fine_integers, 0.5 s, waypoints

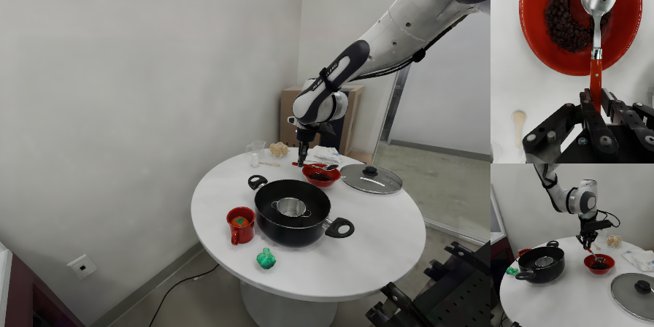R 706 -85 105, 5 6 -100, -80 61 0, 16. Camera 137 403 501, 82 -33 -47, -40 -91 -7
70595,-8518,10504,-13613,27449,510,1594

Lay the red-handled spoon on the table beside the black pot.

54203,-9498,6171,-14029,28405,-48,4
